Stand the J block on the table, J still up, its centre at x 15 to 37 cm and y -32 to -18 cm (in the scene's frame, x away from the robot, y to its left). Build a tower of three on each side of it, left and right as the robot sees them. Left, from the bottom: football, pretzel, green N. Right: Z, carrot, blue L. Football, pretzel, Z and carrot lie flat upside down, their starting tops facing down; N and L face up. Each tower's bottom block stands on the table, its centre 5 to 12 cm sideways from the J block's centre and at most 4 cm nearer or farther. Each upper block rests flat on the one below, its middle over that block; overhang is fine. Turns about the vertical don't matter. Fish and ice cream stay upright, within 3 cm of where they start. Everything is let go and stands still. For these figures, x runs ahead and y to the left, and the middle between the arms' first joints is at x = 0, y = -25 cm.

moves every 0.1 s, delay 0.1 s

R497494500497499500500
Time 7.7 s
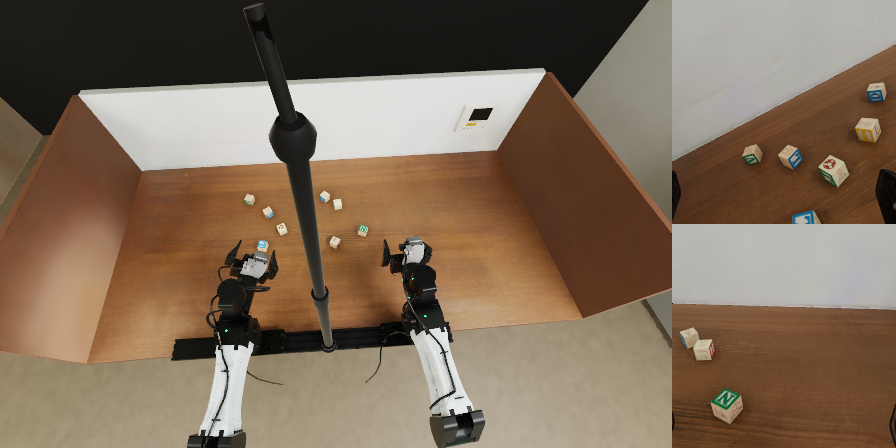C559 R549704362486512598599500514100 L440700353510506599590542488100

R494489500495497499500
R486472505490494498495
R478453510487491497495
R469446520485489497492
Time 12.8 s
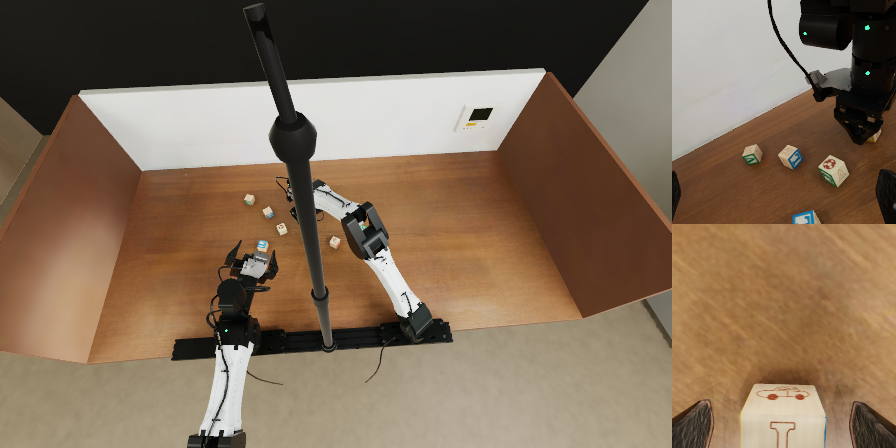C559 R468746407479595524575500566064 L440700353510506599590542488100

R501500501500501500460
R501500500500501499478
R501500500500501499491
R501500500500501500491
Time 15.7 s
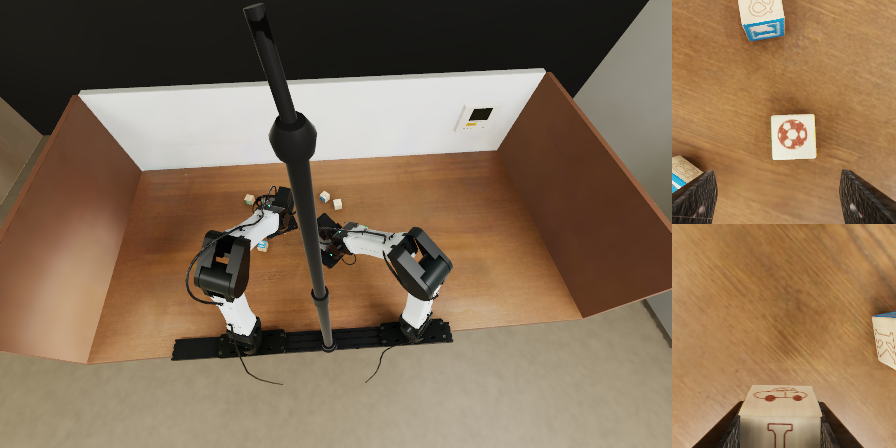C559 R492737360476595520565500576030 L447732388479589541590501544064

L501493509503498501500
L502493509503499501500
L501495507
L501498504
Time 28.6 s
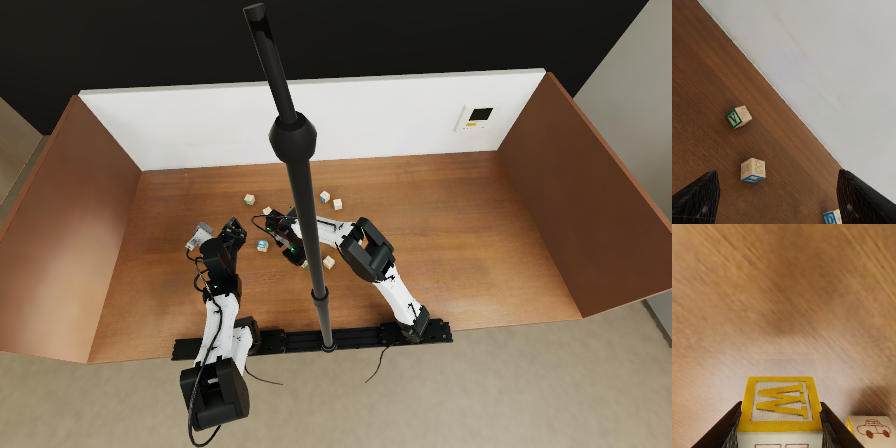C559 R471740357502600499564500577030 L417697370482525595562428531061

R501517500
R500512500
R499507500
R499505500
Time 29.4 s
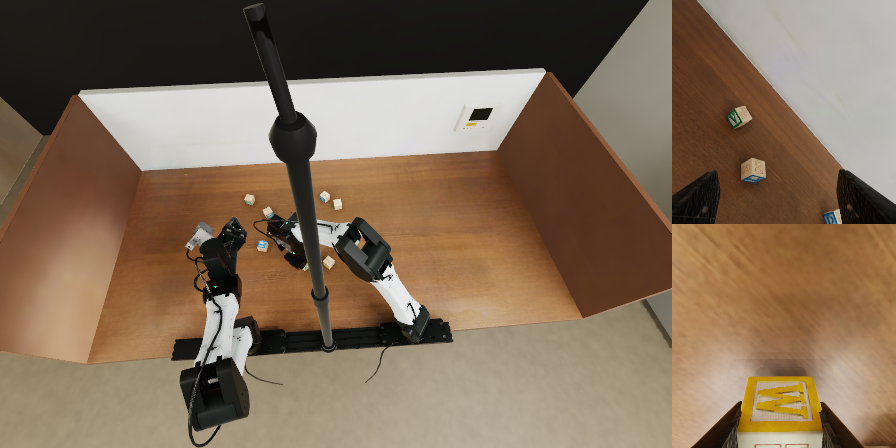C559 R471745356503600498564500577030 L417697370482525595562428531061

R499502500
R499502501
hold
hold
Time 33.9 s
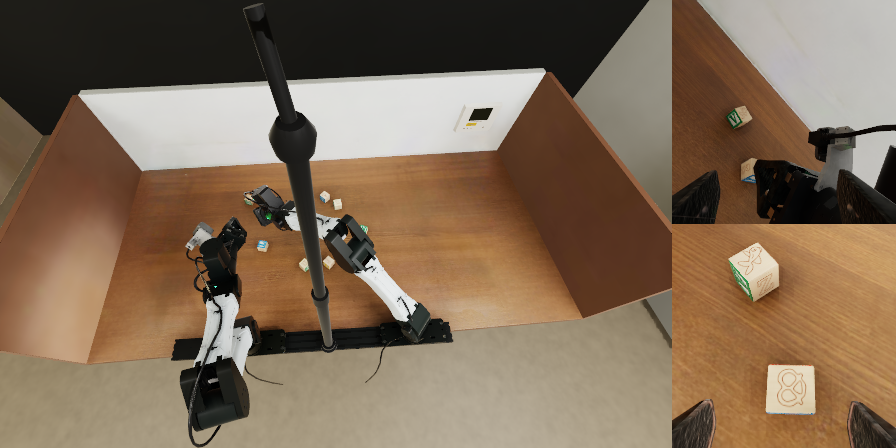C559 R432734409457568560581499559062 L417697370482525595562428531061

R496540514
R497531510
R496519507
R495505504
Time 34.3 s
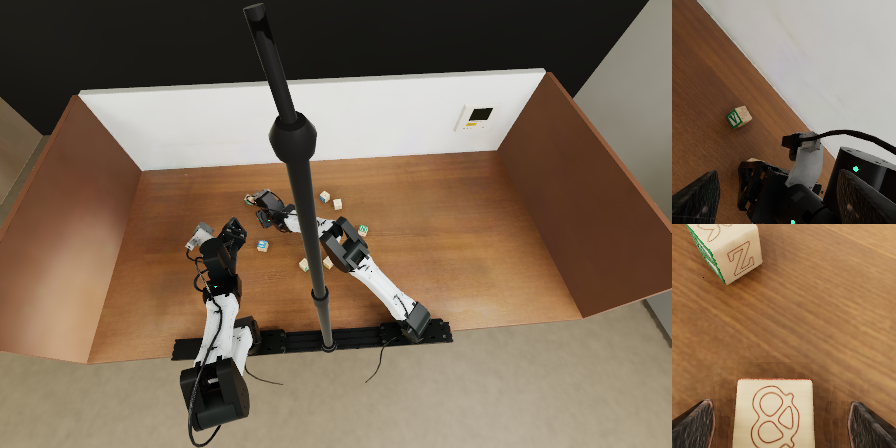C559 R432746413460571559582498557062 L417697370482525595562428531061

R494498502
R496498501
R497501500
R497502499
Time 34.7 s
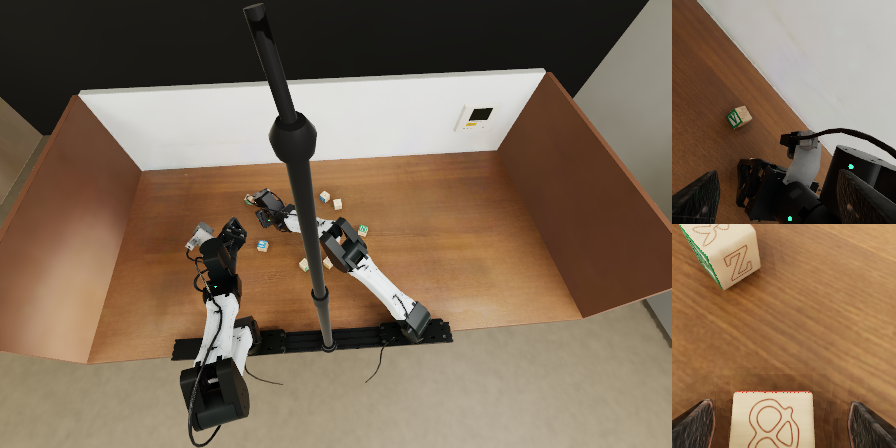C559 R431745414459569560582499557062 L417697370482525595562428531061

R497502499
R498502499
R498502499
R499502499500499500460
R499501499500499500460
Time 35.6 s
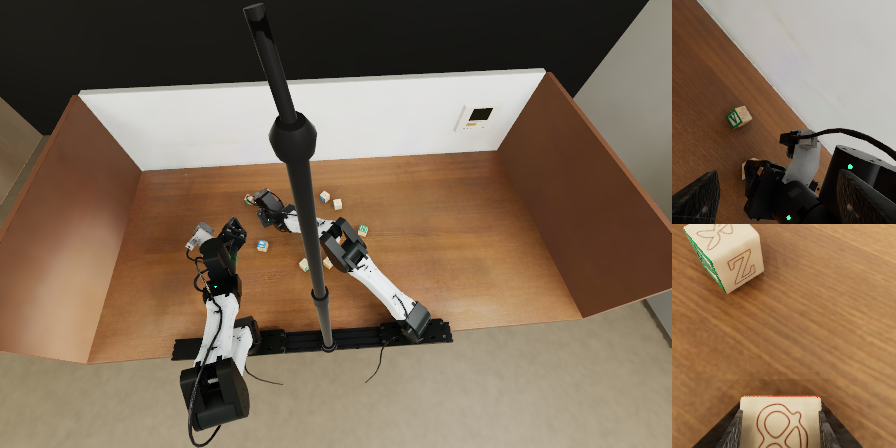C559 R431745414459569560582499558030 L417697370482525595562428531061

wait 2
R500494499
R500488499
R503473499498500501490 L509500501500503500500
R506460499496500503490 L519499501500507500500
R518457493486500507490 L541499500500514500500
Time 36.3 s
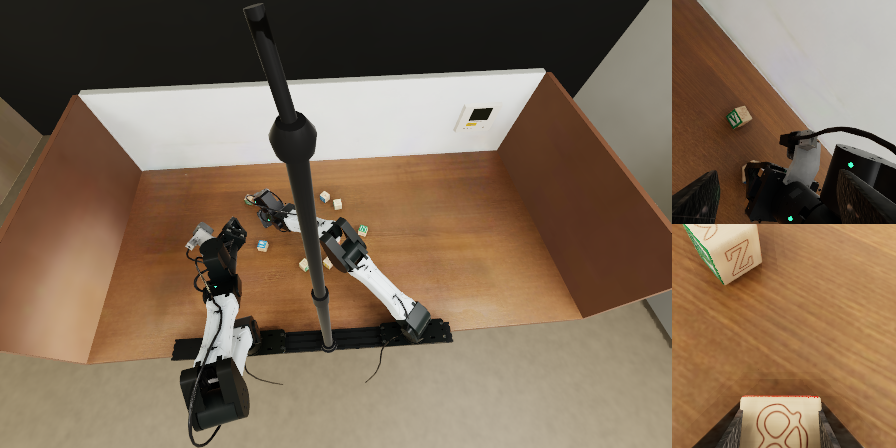C559 R432745412461573557581498558030 L418697370483525595563428530061

R530453490478501512490 L562498499500522500500
R541451482470504519490 L574498492500526500500
R547452474464507522490 L577499487499528500500
R547454460460508523490 L577499479500529500500
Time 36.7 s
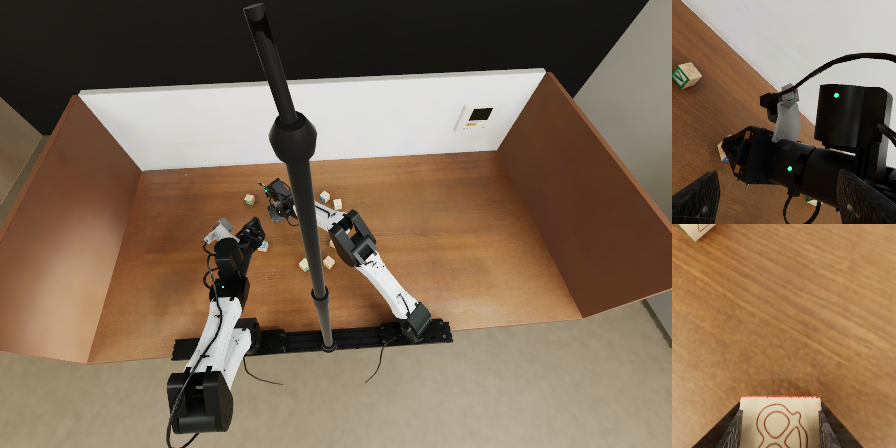C559 R445741409459583538583516553030 L438696370506525597568428514061

R542456451458509524490 L575500474500529500500
R538454443458510525490 L573500466500529500500
R535450441458511525490 L570502461499530501500
R533445439457512525490 L561504467499525501500
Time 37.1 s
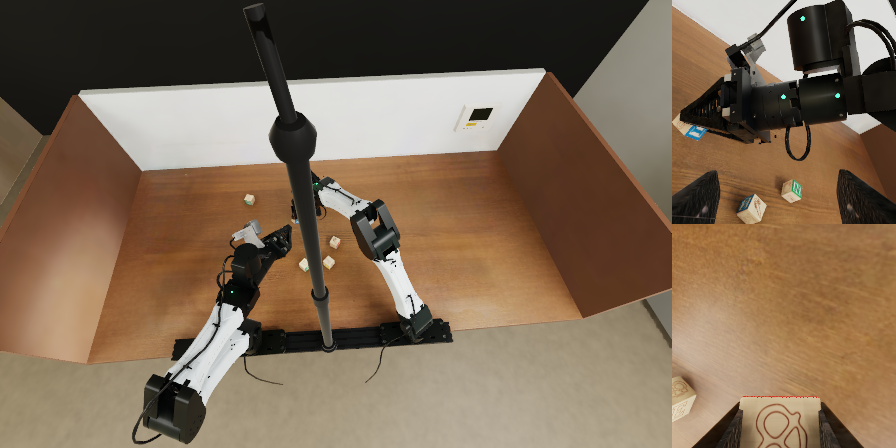C559 R463734397449586505583548527030 L463693362538522590569428489061

R532441441458513525490 L553507476499521501500
R530438441458514525490 L537508490499513501500
R528436442458514525490 L524511500498507501500
R525435445460514525490 L513508502498504501500
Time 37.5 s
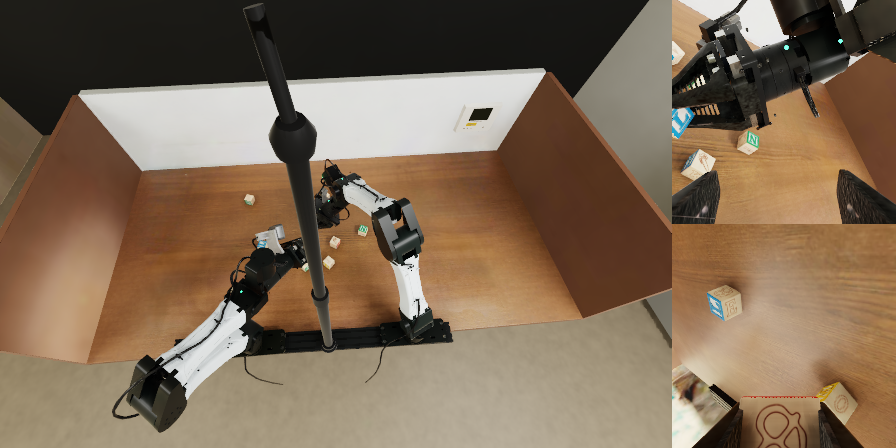C559 R478721381433571479574565485030 L480694357556522580565428475061

R523435449462514525490 L508505499498503501500
R516444460470511521490 L505501497
R510453470477509517490 L505499497
R504467480486505512490 L505498497
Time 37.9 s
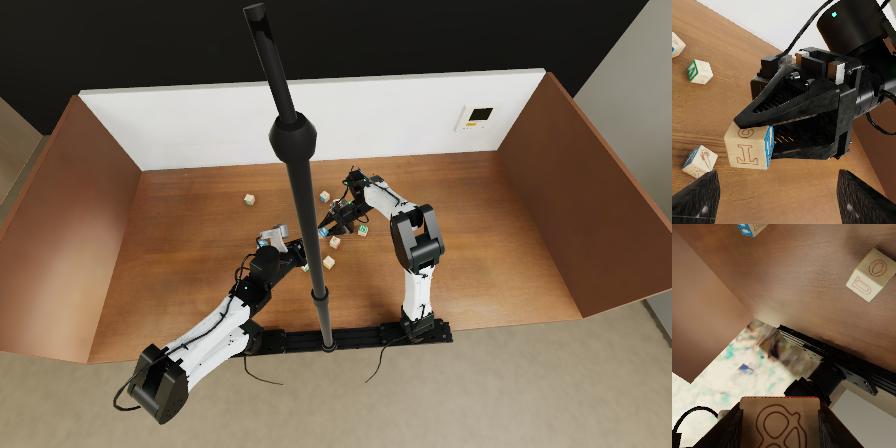C559 R487706368417546468556565448030 L481696358556525579565428476061

R502477485492503508490 L505498497
R501483489496501506490 L504498497
R502485490497501504490 L503498498
R502485491498501504490 L502498499
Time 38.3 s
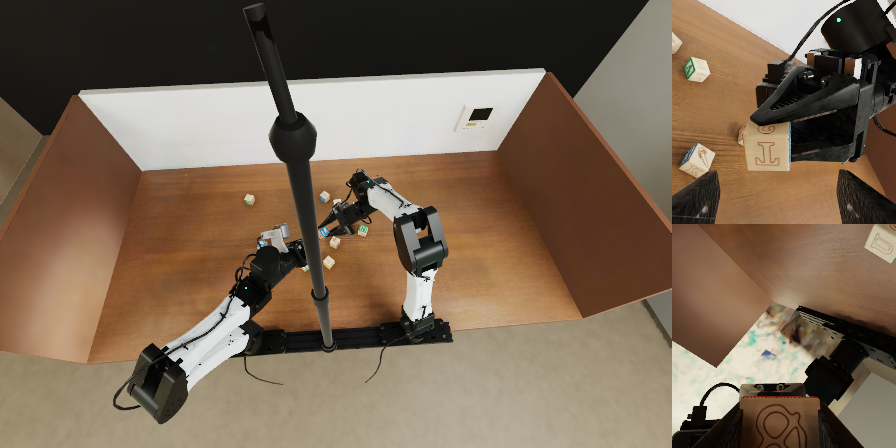C559 R487704366415541467553563443030 L482696357557525578565428475061

R502486492499501503490 L501498499
R501488494 L501497500
R501493496 L501497500
R501498498 L500497501
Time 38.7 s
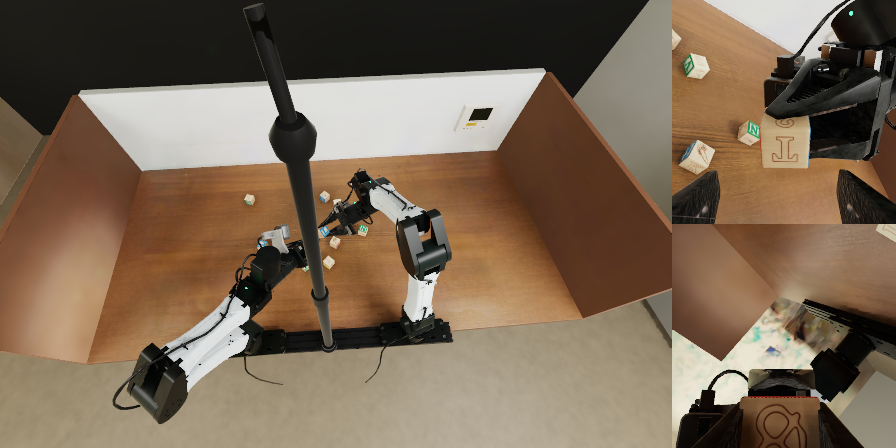C559 R487700365414538467550565443030 L482697357558526577565428475061

R501502499 L500497501
L500497501
L500497501
L500497501
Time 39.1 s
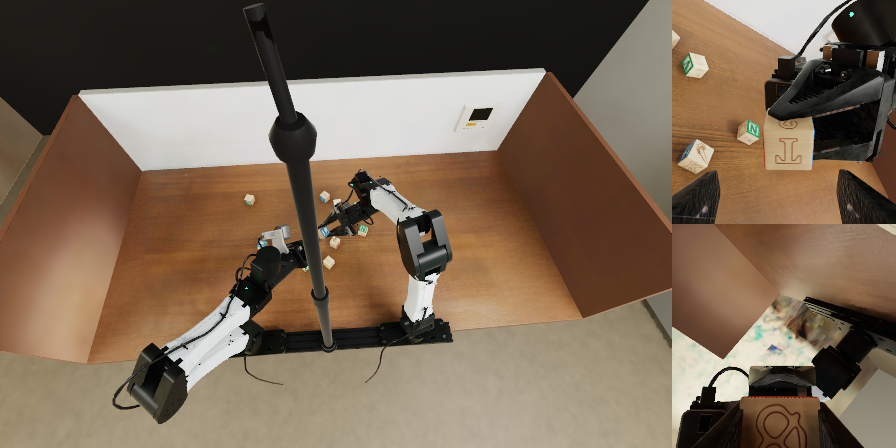C559 R487700364414538467550564442030 L482697357558526577565428475061

L500497501
L500498501
hold
hold
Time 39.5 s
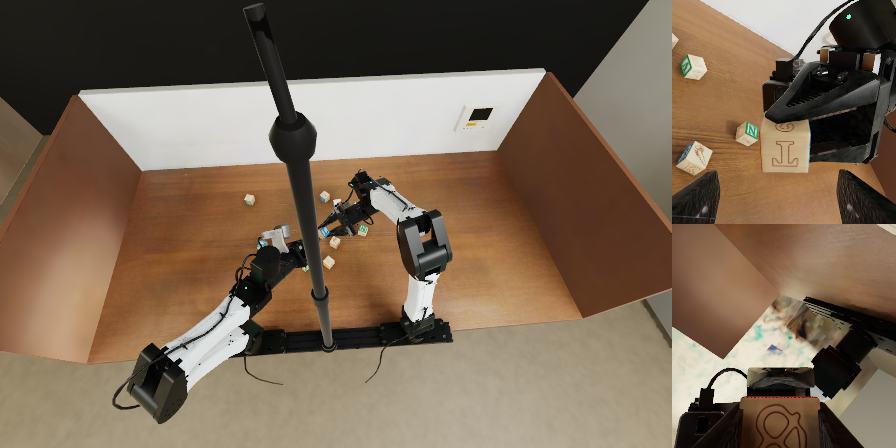C559 R487700364414538467550564442030 L482696357558525577565428474061

hold
L509502509
L518505518
L523510523
L520514522498499502500
L511509513
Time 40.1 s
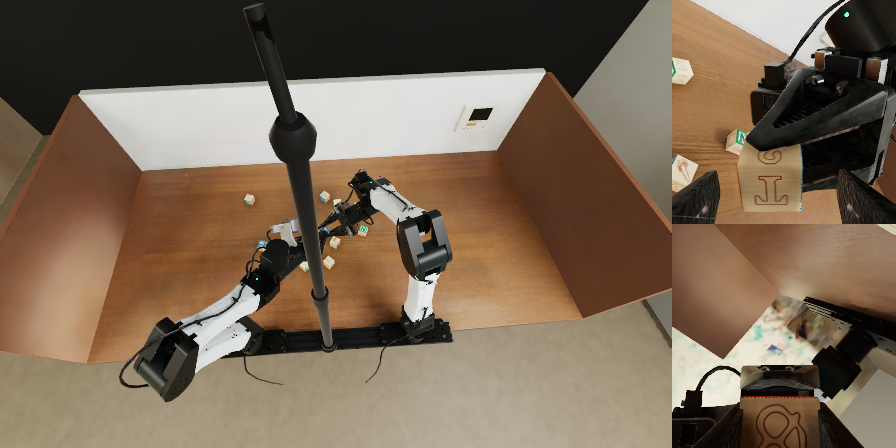C559 R487700364414538467550564442030 L490699364560525576565429473061

L504502507
L500500502
L499500502
hold
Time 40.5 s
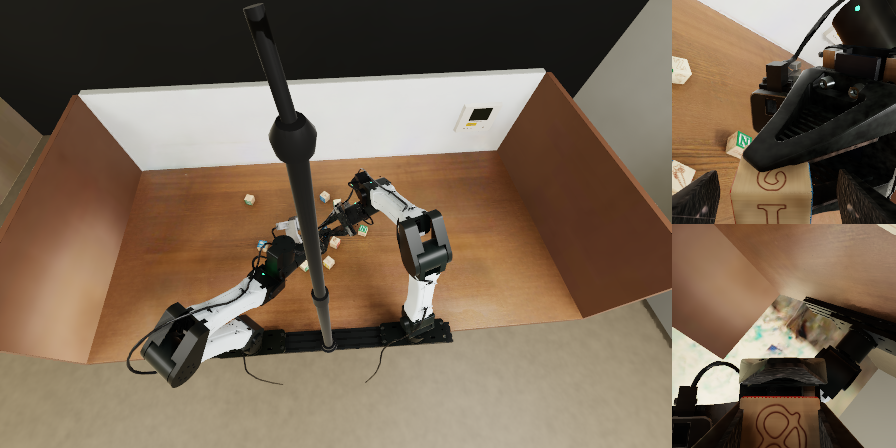C559 R487700364414538467550564442030 L491699365559525576565429473061

hold
hold
hold
L499501500500499500460
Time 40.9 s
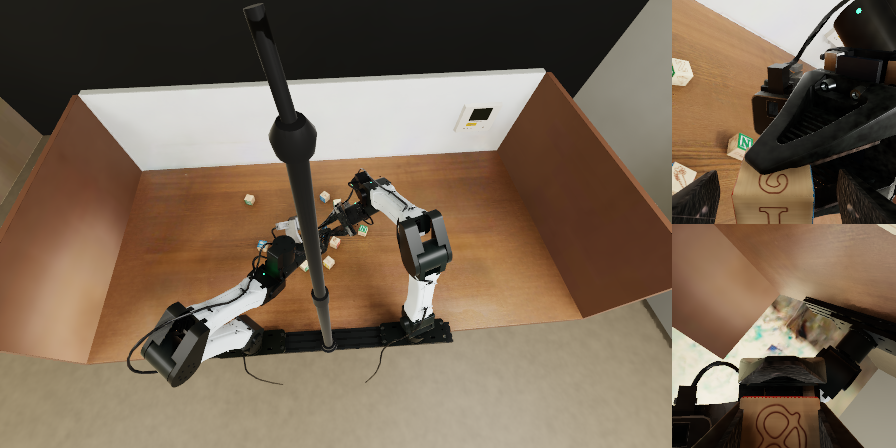C559 R487700364414538467550564442030 L491699366558525577565429474061

L500501500500500500460
L500501500500500500479
L500501499500500500489
L500501499500500500489
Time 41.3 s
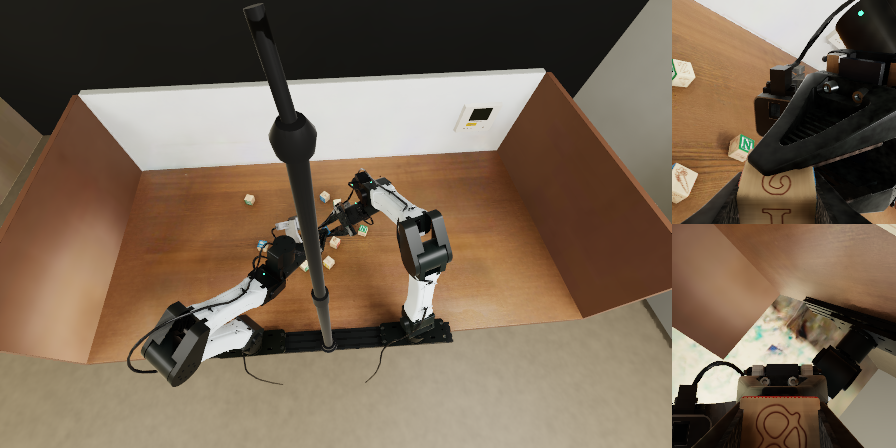C559 R487700364414538467550564442030 L490699366558525578565429474031

L500501499500500500489
R505498502501501500533 L496499494501500499490
R511495505501503501533 L492497490503500498490
R518500512508505498519 L487501486503500502490
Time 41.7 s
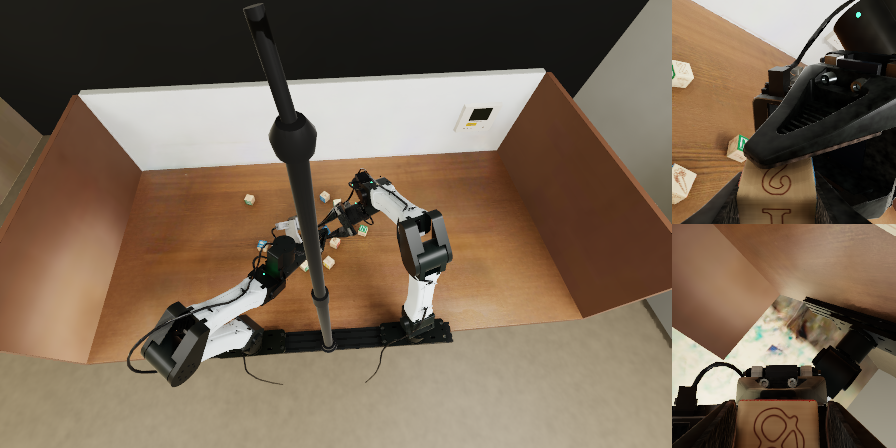C559 R489700365413538468550563441061 L490697365558522578564428472031

R522504517515506495500 L483513485501500508490
R517521523525501488500 L486531494495502522490
R511536529531497481500 L490542504491504532490
R507548535535493475500 L493541511490507538490
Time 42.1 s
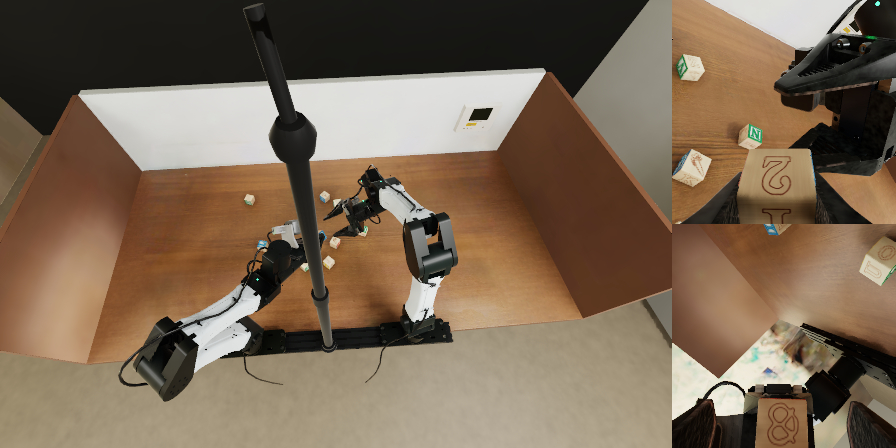C559 R494704372415550481552571453061 L487706361555540573575438477031

R508555540536492472500 L493528516492510538490
R508557545536491469500 L490525513492514538490
R509556550537492467500 L486526510490517538490
R512548554538493466500 L482525505488520537490
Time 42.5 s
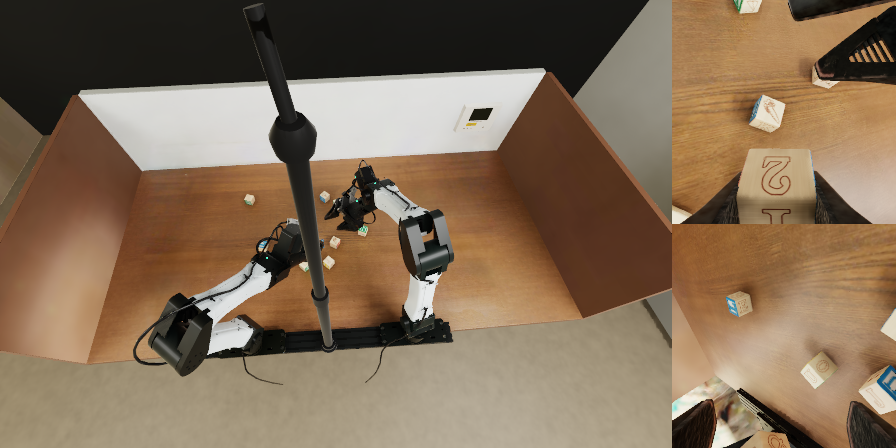C559 R495717383429571498570569482061 L485717363542569558591464477031

R513540557538493465500 L481522502487522535490
R515534558537495464500 L479517498485524532490
R516528560536496463500 L476515496482525530490
R517518559535498463500 L475510494481526526490
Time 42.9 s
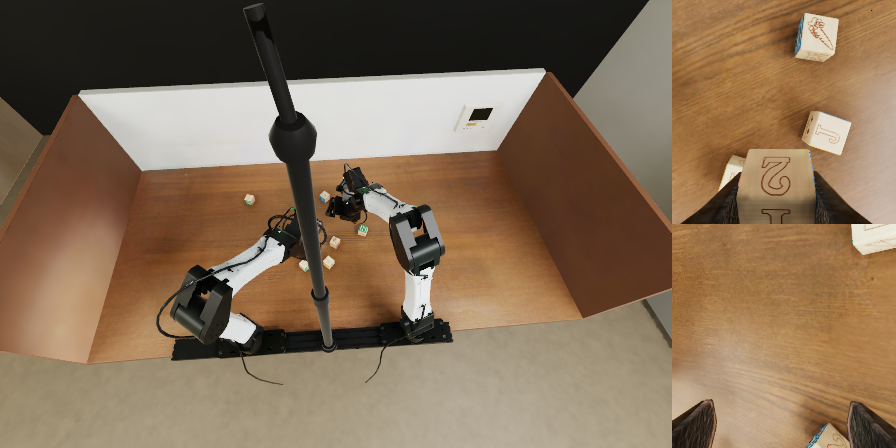C559 R497729401455584530590542515061 L478726359518595526591494459031

R517510557534500463500 L476507492479526523490
R515504546527501469500 L481503494484522516490
R513501535521502475500 L486501498488517510490
R509500524513502483500 L489500500494511505490
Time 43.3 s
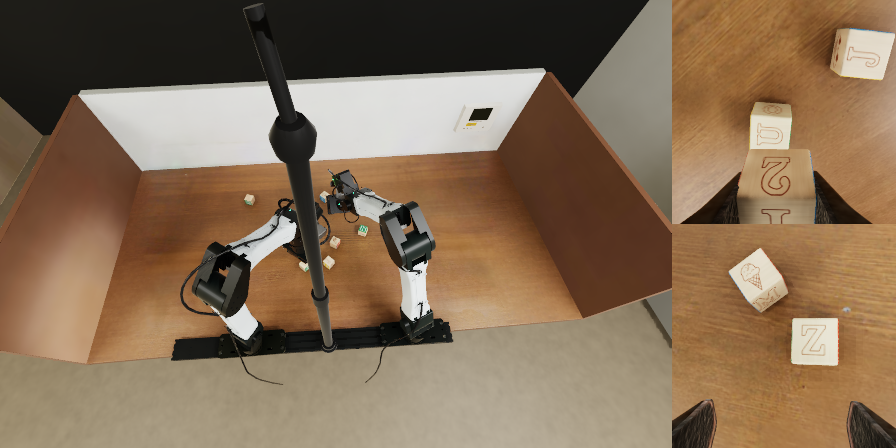C559 R500732414478581555596510525061 L473728356502600502580500440031

R504500516508501490500 L492500501497506503490
R500501511504501494500 L493500500498503502490
R497501510503500497500 L493500500498501502490
R496501509503500498500 L493501500
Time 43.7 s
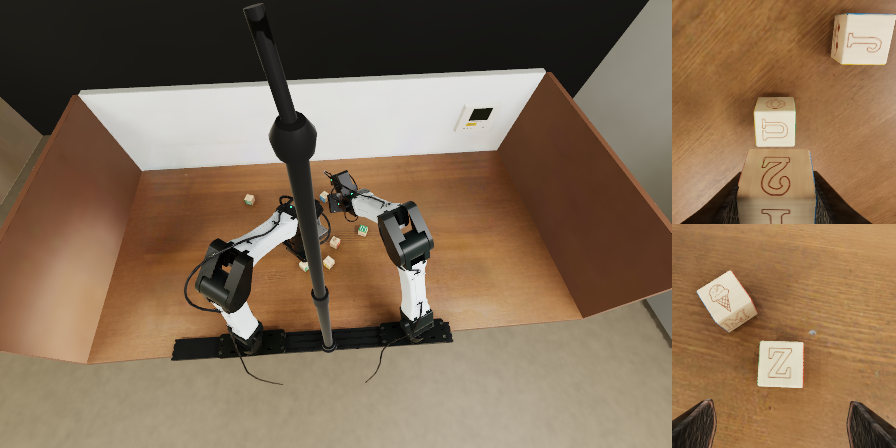C559 R503731416484579559597502524061 L473727356501600501577500436031

R495502508 L493501500
R496502506 L495501500
R497500504 L497500500
R498499503
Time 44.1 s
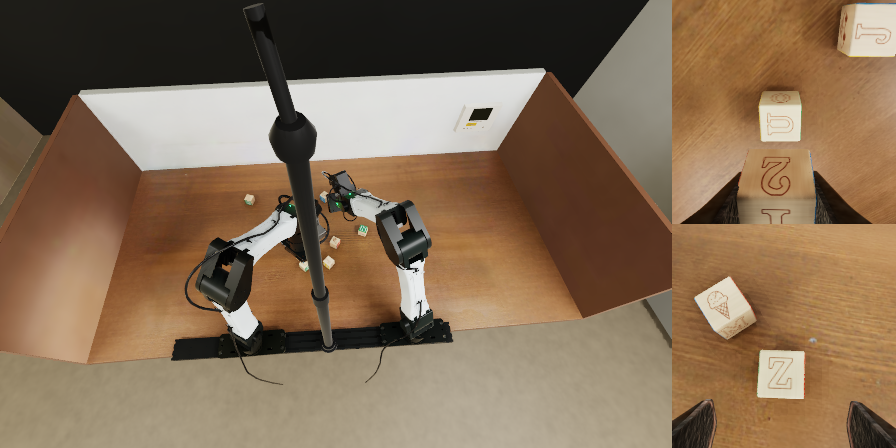C559 R502732418485579560597500524061 L471728356500600500577500436031

R499498502
hold
hold
hold
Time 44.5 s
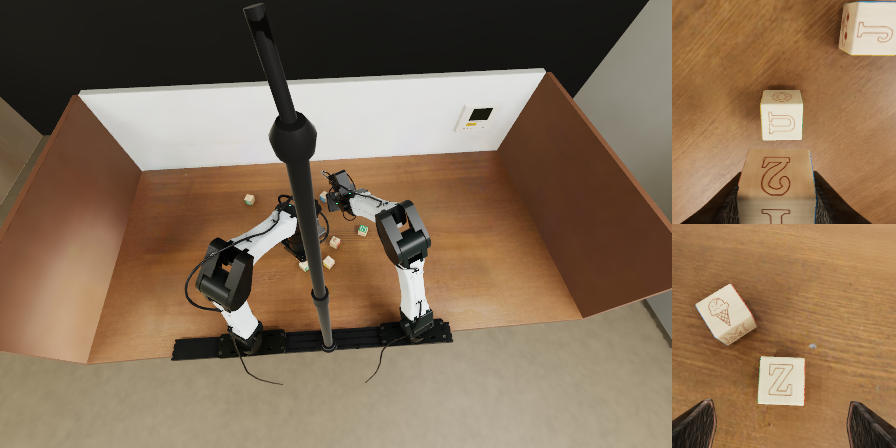C559 R501731418485578561597499524061 L471727356500600499577500436031

R498513505 L502508501
R497526510499501500500 L503515503
R498536511 L503519502
R500539510498502499500 L502520499499501500490
R501527508 L500518495
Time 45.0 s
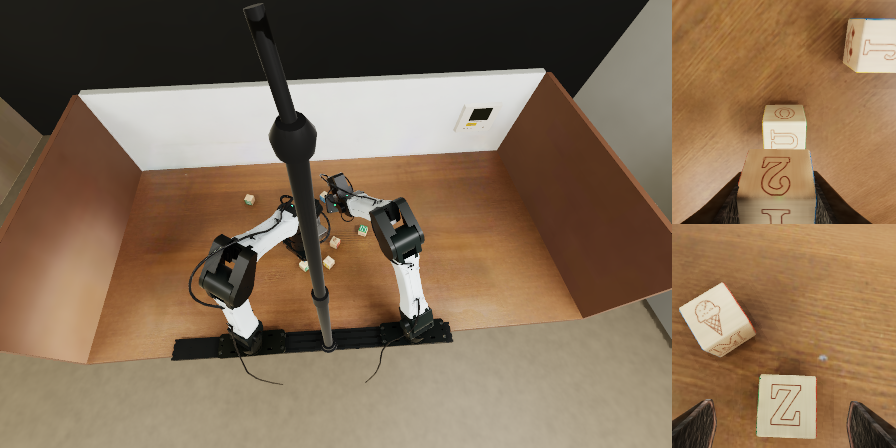C559 R500742422486578560597499524061 L473731359501600501577500436031

R501516507 L498518492497501501490
R502505505 L497518491497501502490
R502500504 L497519491497501502490
R503499503 L497518490497500501490
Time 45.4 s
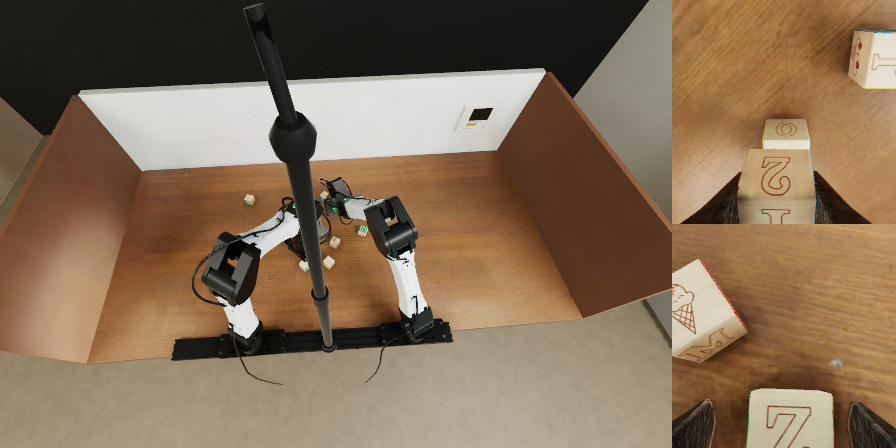C559 R499746423486578560597499524061 L473733359501600501577500436031

R503499502 L497516490
R503500501 L497513490
R504501501 L497510490
R504501501 L497509490
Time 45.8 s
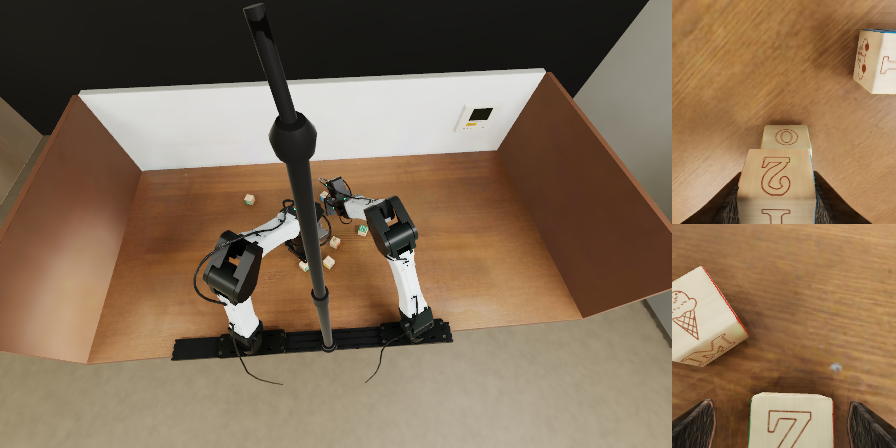C559 R499746424486578561597499524061 L473736359500600501577500436031

R503501501 L497509491
R501501500 L497509491
L498506493
L499503496
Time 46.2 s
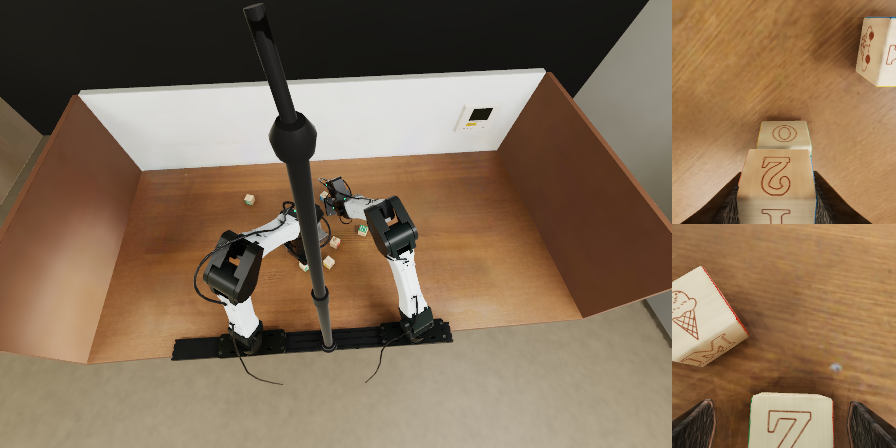C559 R499746424486578561597499524061 L472738357499600499577500436031

L501501498
hold
hold
R500500500500501500460 L500501499500500500531
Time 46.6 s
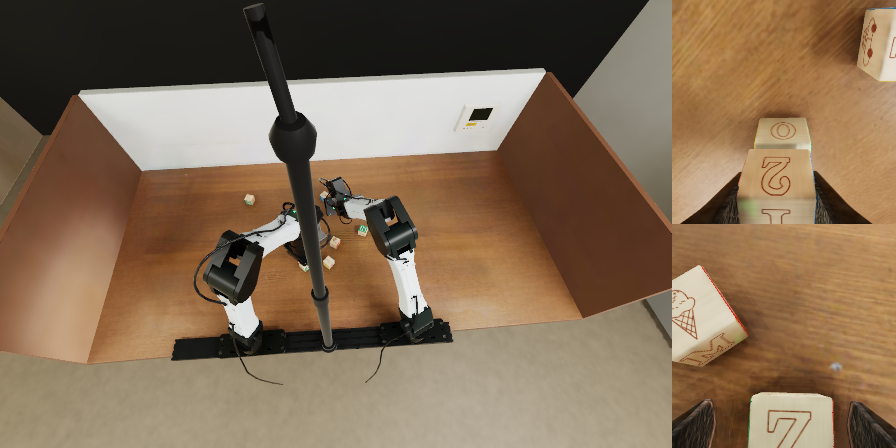C559 R499746423486578561597499523061 L472738357499600499577500436031

R500500500500501500460 L500500499500500500531
R500500500500500500480 L500500499500500500519
R500499500500500500490
R500499500500500500490
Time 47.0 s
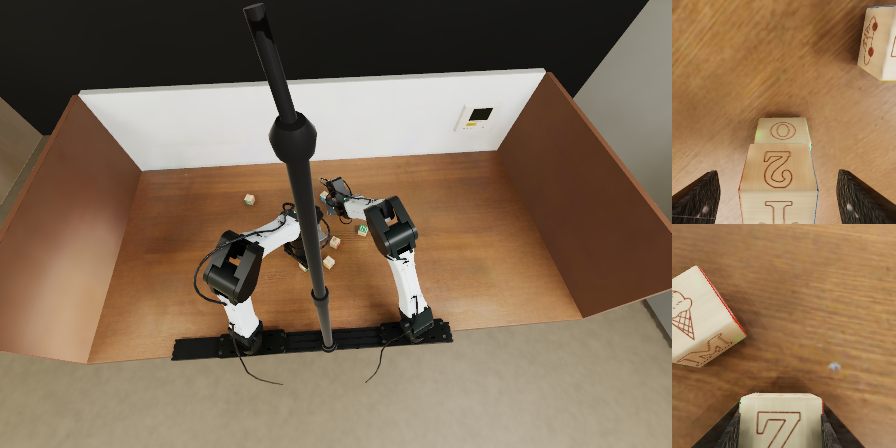C559 R499746424486578561597499523031 L472738357499600499577500436061

R500499500500500500490
R500493500 L500492501
R500487500 L500486501
R499474498498499501490 L502468503
R498461496498499503490 L505450507503500498500
R492460484491497510490 L511442515512495492500
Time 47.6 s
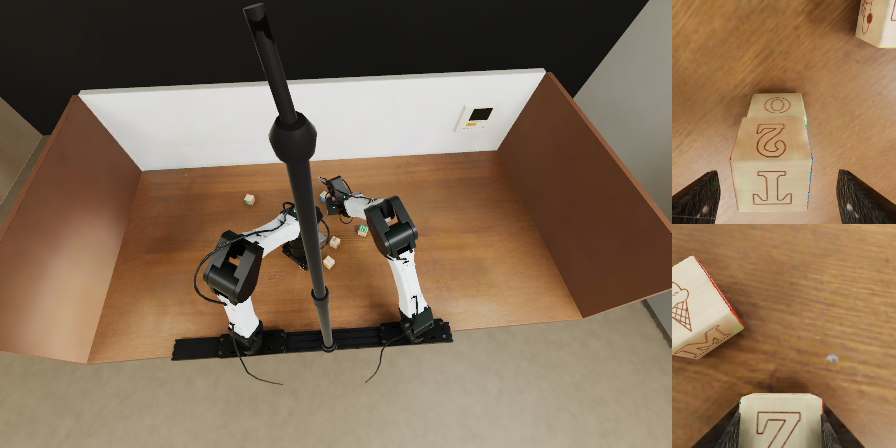C559 R500746422489582556597498523031 L470734354496600492577498436061

R486459474486496517490 L514442517519491487500
R480462462480496525490 L515451513523483481500
R477466453475496530490 L517461511526477475500
R475466445470498532490 L516469502523474470500
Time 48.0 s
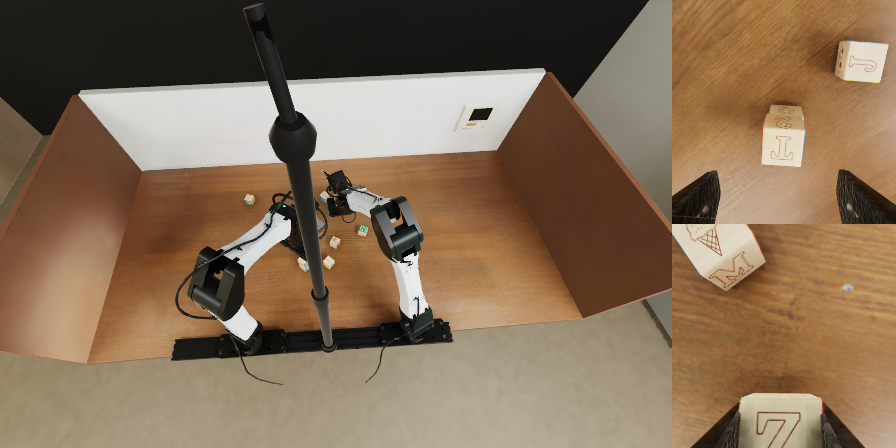C559 R499741409478592533596515522031 L474719361512597521584501446061

R474463441468499533490 L513473494519474468500
R473454442468502534490 L512472491517475464500
R472446443468504534490 L511470489515477461500
R474437445468506534490 L509469486513480458500
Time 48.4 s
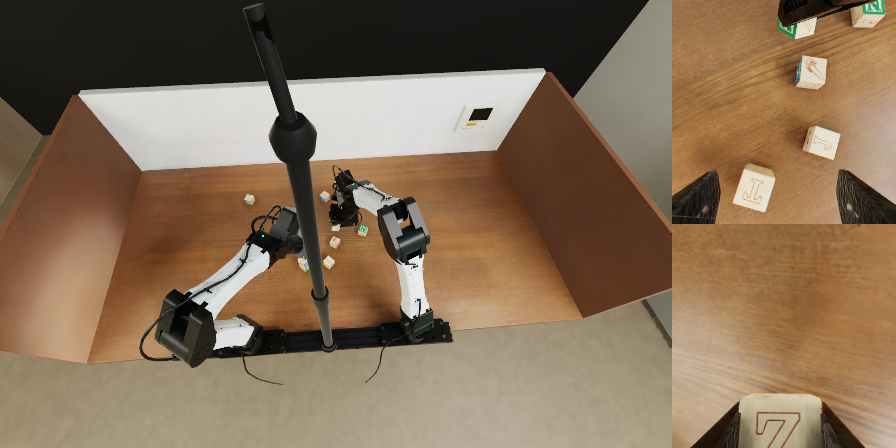C559 R496736389457590497590543505031 L478710361536577553592480467061

R476433447467507534490 L508469484511483456500
R478427452466509533490 L505470480509487455500
R480424455465510532490 L504471477508491454500
R481421462467511531490 L507478482505495460500
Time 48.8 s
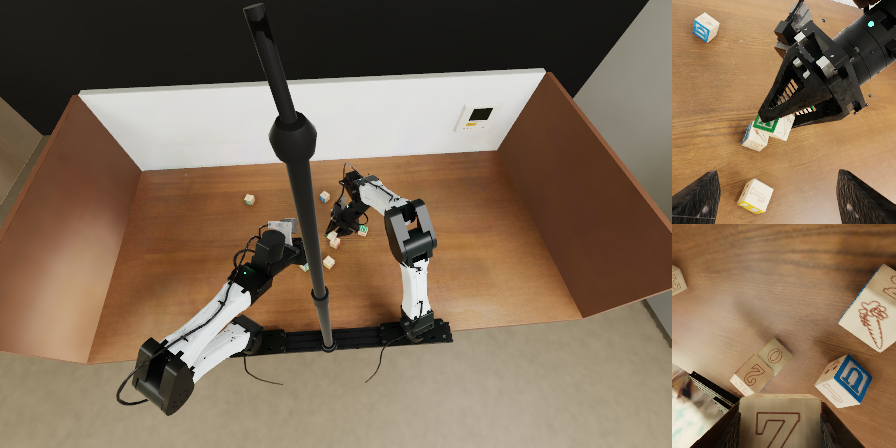C559 R493724374439574472579557479031 L479700358552545573582450472061

R483418469469513531490 L510485488502498466500
R487427479477511527490 L512494497499500478505
R490438485483509522490 L512502502496501488505
R493456491490506516490 L509503503496501494500
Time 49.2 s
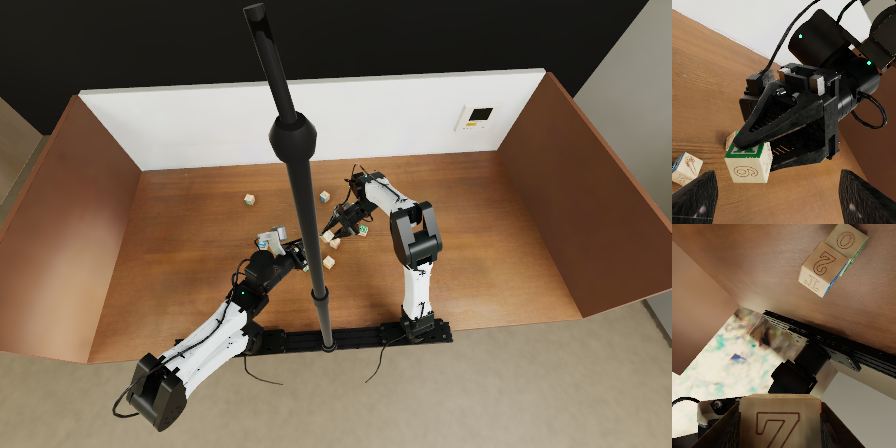C559 R490706364421546460561559448031 L482693356561517578560427469065

R495468495495504512490 L505502500498501497500
R498475496498503509490 L503498498
R499477496500502507490 L503498497
R500479496500502507490 L503497498
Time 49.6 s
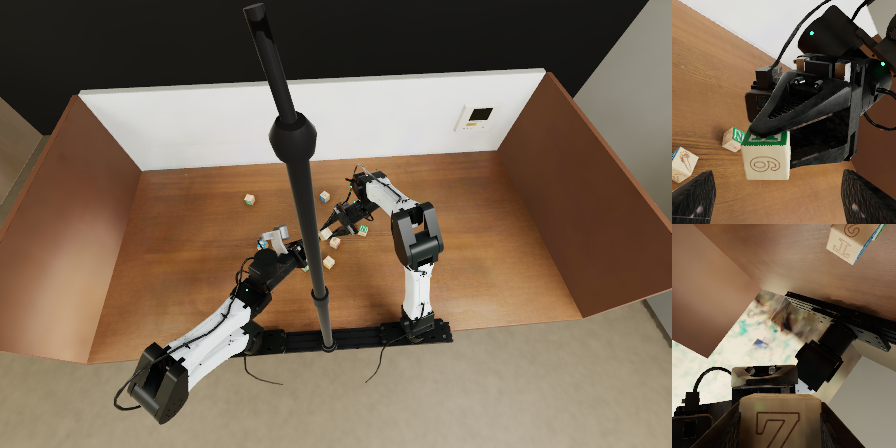C559 R489703364418541459557559443031 L483695357561518577559425471065

R500480495501501506490 L502497498
R500483496501501505490 L501498498
R500491497500500503490 L501498499
R500498498 L501498499
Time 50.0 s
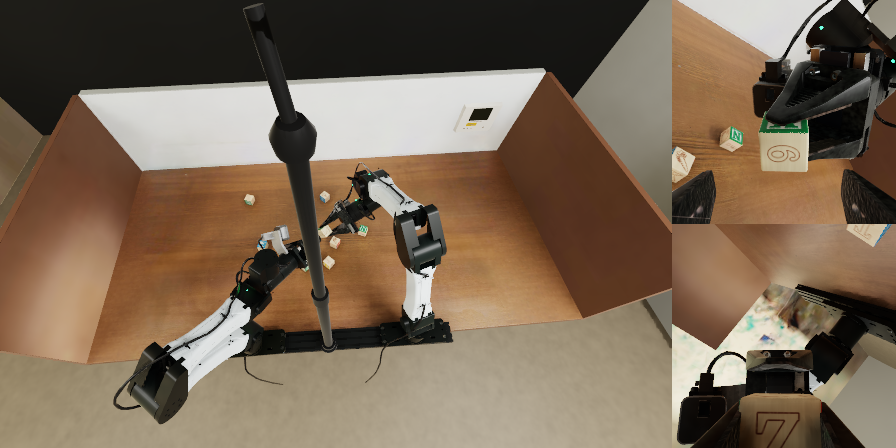C559 R489697363416537461554562443031 L483695357561518577559425471065

L501498499
R500503500
R500503500
R500503500
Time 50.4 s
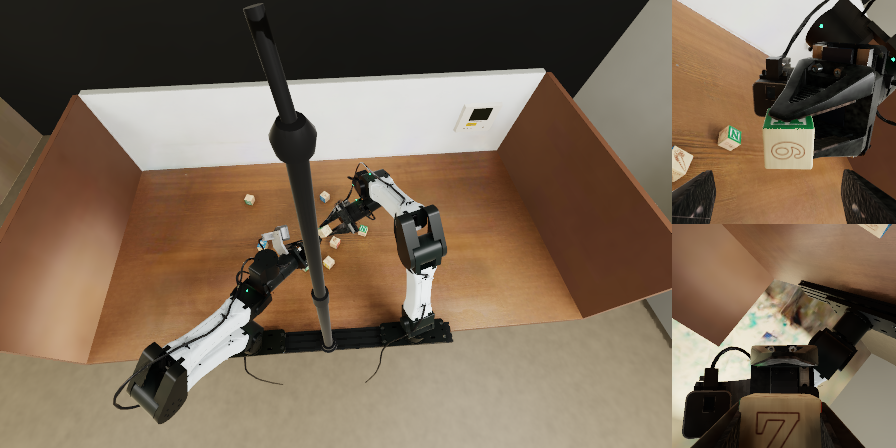C559 R489697363415536461553562443031 L484695356562518577559425470065

R500503500
R500503500
R500503500
R500503500
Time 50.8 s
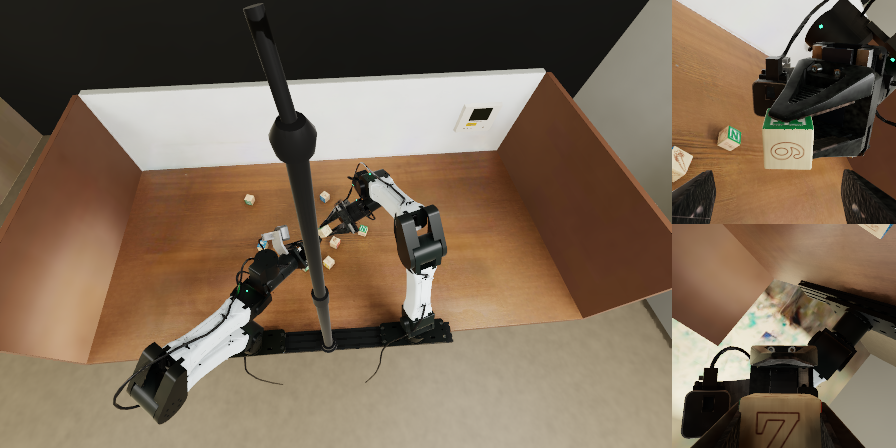C559 R489697363415536461553563443031 L484695356562518577559425470065

R500503500
R500503500 L509500510
R500503500 L517501519500500501500
R500502500 L522504524
R500502500 L522499525500499502500
R500502500 L514487519503499500500
